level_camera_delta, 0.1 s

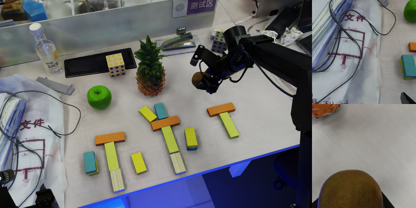R 154 668 566, -51 83 23, 43 1 90, 53. L -286 556 161, -22 57 79, 96 0 27, 87. Camera 720, 0 82 58, 100 0 0

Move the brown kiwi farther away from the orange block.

R522499535501534501459 L500500500500500500501
